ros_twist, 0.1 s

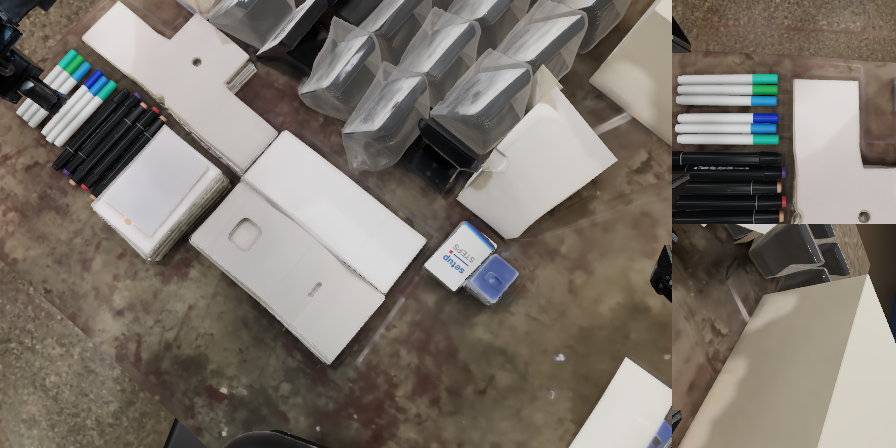R 457 -334 200, 78 20 -59, 25 -97 0, 107. L 390 531 120, 14 0 -99, -34 -94 -5, 84. Camera 189 33 1093, 16 6 -99, 34 -94 0

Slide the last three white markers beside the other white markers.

right_twist: {linear: {x: 0.000, y: 0.000, z: 0.000}, angular: {x: 0.00, y: 0.00, z: 0.00}}
right_gripper: {position: 0.107}
left_twist: {linear: {x: -0.018, y: 0.000, z: 0.018}, angular: {x: 0.00, y: -0.03, z: -0.01}}
left_gripper: {position: 0.107}
